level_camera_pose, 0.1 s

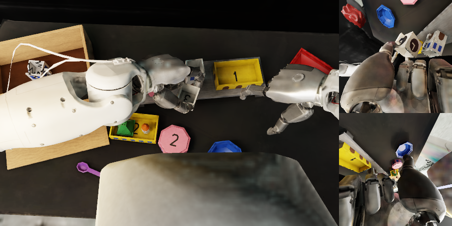R 222 630 199, -18 98 -11, 52 0 -86, 89, tips -68 -38 201, -69 -145 201, -28 -75 100, -8 -78 93, 10 -86 82. L 52 606 228, 47 87 -17, 34 0 94, 43, tips -50 71 197, -49 125 198, -26 77 97, -6 79 93, 13 86 84. Camera 783, 0 96 30, 100 0 0
R555658300482598489552500414089t500500500i500500500m500500500r500500500l500500500 L513652307547587483534500594043t500500500i500500500m500500500r500500500l500500500

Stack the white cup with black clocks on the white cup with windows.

R555658300481598489552500414092t500499500 L516650320550587493514500599000i500499500
